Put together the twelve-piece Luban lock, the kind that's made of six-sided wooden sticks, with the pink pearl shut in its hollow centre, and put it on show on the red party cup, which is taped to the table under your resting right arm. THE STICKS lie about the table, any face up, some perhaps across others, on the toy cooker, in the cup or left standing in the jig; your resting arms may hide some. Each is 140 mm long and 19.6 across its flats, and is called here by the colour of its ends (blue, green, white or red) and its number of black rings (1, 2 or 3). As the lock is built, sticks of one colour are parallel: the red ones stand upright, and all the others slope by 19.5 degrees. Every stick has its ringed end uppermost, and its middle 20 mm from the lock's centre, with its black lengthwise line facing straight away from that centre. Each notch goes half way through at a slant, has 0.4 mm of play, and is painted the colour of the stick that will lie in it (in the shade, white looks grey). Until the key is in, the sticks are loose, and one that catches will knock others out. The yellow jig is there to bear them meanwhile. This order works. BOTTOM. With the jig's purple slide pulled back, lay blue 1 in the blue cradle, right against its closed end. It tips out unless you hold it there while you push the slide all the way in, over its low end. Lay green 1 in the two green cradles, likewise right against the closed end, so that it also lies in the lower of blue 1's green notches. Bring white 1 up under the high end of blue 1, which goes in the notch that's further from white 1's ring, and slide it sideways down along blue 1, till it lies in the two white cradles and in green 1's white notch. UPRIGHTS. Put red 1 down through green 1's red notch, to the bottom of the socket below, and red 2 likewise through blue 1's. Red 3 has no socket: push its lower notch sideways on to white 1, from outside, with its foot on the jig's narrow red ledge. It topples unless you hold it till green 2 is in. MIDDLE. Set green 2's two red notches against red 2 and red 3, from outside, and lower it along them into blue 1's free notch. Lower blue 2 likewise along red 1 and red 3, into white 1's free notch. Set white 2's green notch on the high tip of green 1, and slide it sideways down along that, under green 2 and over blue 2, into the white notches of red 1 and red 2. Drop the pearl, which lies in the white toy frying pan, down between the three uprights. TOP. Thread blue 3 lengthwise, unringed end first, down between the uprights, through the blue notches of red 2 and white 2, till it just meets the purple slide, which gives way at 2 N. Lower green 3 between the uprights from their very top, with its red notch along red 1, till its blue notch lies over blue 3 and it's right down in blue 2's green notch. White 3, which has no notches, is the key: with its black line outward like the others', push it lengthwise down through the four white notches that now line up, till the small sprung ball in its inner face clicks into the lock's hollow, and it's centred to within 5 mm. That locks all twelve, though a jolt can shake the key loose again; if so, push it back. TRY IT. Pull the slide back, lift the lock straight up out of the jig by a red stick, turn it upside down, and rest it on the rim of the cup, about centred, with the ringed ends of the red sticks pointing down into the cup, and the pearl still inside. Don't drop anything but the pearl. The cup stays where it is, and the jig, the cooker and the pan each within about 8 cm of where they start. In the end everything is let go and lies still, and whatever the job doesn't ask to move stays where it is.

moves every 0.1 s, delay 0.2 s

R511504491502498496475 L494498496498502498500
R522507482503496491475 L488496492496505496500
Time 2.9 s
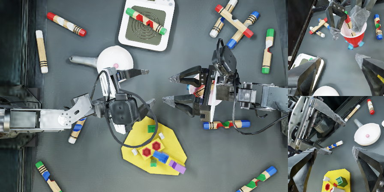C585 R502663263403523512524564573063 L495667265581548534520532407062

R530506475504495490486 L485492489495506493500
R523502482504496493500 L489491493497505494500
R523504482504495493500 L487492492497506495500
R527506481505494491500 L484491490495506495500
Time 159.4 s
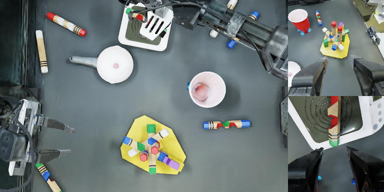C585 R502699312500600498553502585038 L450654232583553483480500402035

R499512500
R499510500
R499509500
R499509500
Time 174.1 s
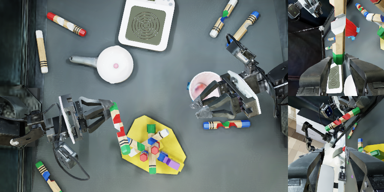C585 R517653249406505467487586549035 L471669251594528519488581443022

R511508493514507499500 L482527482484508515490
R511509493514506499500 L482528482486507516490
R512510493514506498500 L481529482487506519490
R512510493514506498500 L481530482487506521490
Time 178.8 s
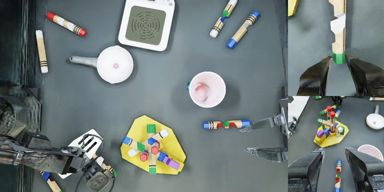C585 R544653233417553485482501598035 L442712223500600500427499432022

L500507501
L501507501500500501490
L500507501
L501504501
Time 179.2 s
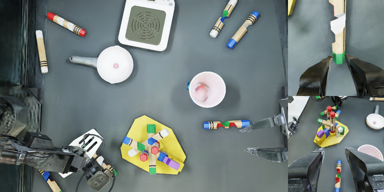C585 R544653233417553485482501598035 L442714223499600500427499432022

L501501501
L501501501
hold
hold
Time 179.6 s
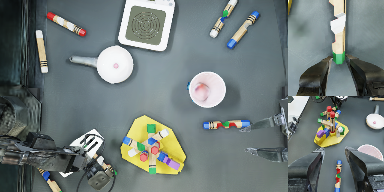C585 R544653233417553485482501598035 L442715223498600500426499432022

L501500501500500500517
L501500501500500500517
L501500501500500500513
hold
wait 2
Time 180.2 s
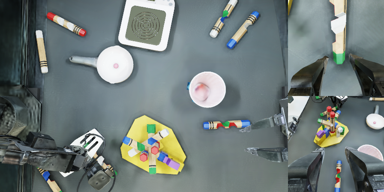C585 R544653233417553485482501598035 L442715223498600500426499432037

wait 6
L503496499499500499500
L506493498499500498500
L505481499
L503470499
L500469512499499497500
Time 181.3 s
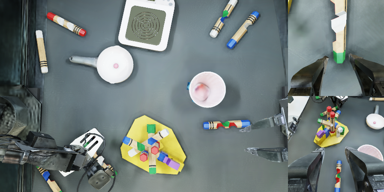C585 R544653233417553485482501598035 L442715224498600500426498432037

L497472524498498496500
L498481521498497497500
L495491526498496497500
L492497532498497497500
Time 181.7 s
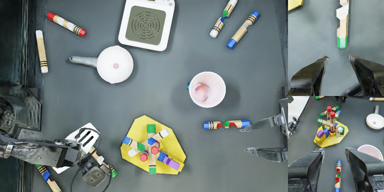C585 R544653233417553485482501598035 L441705229501600498427499431037

L492498538497496496500
L492498540497495496500
L492498539497495496500
L490499539498495496500
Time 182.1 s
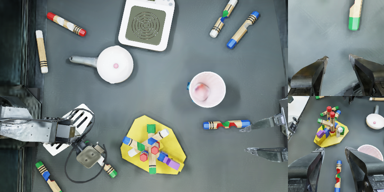C585 R544653233417553485482501598035 L439704240504600496429500429037

L491499538497495496500
L492498538497495496500
L492499539497495497500
L492499539497495497500
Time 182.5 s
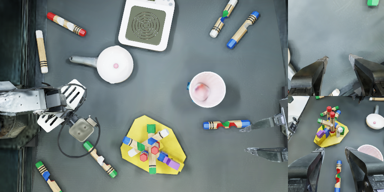C585 R544653233417553485482501598035 L436703255509599493433501426037

L492499538497495497500
L493499538497495497500
L494499539497495496500
L495497541497495496500
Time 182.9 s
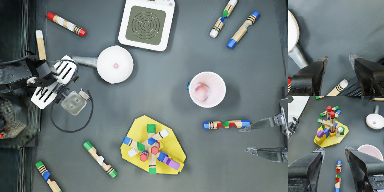C585 R544653233417553485482501598035 L432703269512599491436501423037

L495497541497495496500
L495496541497495496500
L495497541497495496500
L496496542498495496500
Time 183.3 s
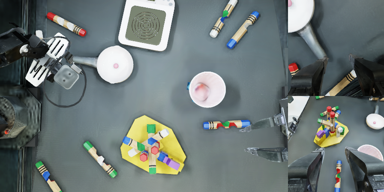C585 R544653233417553485482501598035 L428703284517598488440501420037

L496496542498495496500
L496496542498495496500
L495496542498496495500
L495496542497496495500
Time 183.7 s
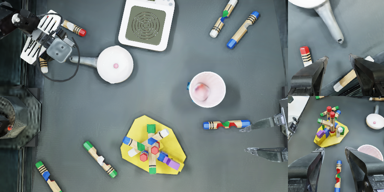C585 R544653233417553485482501598035 L425702298521597486444501417037

L495496540498496496500
L497496535498496497500
L498496529499497497500
L501496518499498497500
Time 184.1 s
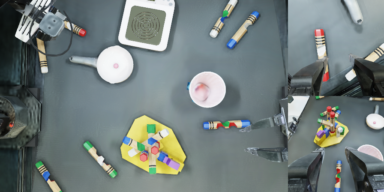C585 R544653233417553485482501598035 L422702312526595484448500414037

L502499515
L504504512
L504505512500499498500
L503504512
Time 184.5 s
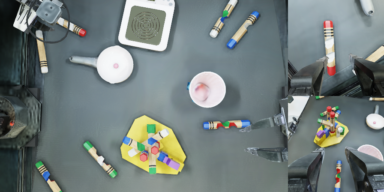C585 R544653233417553485482501598035 L421702318528594483450499413037

L503503511
L503502510501499498500
L504501510
L503500509
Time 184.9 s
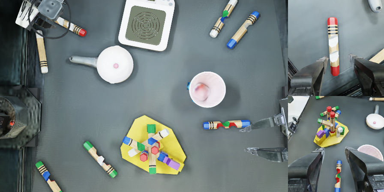C585 R544653233417553485482501598035 L421705321529594482451499413037

L503499505501499499500
L503499502
L503498501
L502498501
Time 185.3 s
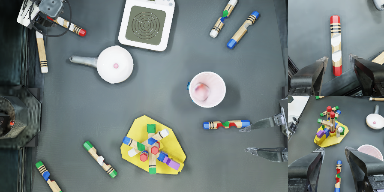C585 R544653233417553485482501598035 L421706322530594483451499413037

L502498500
L502498500
L502498500
L502497500
L502497500
L501498499
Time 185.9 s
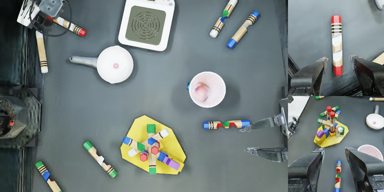C585 R544653233417553485482501598035 L421706322530594483452500412037

hold
hold
L501498501
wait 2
L501500498499500500500
L501502496
L504510496
L507516495499501500500
L507516494
L506517494
L504518494
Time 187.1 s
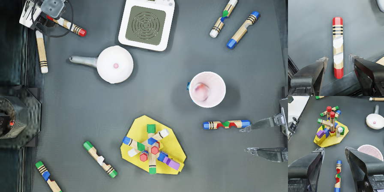C585 R544653233417553485482501598035 L423707322531594484453501412037

L503516494
L503515494
L503514495
L503514494
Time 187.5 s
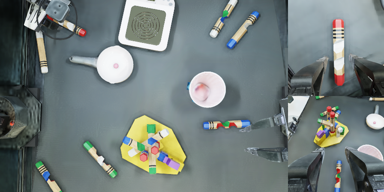C585 R544653233417553485482501598035 L424711322531594484453501412037

L503513494
L502510497
L500507499499501501500
L500505499
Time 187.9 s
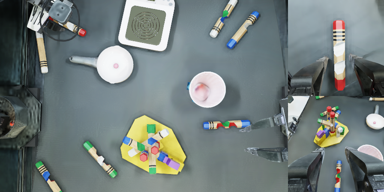C585 R544653233417553485482501598035 L425714321531594484453501412037

L500505499
L500505499
L500505499
L500505499
L500505499
L500503499
hold
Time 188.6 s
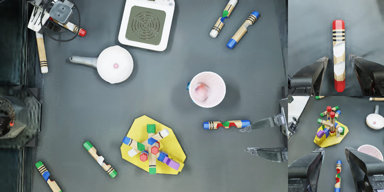C585 R544653233417553485482501598035 L425715321531594483452500412037

hold
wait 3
L501500500500500500463
L500500501501500500463
L500501500500500500477
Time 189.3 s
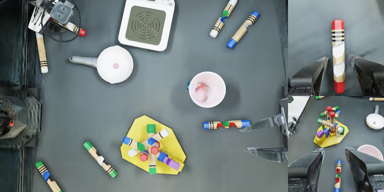C585 R544653233417553485482501598035 L425715321530594483452499412030

L501500500500500500478
L500500500500500500478
L501500500500500500478
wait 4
R499502500 L500495504501499500490
R498506500500500498500 L499491506502498500490
R491503507504499497500 L499480504
R485500513507497496500 L499469502502498499490
R478494521510496496500 L507464494507495496490
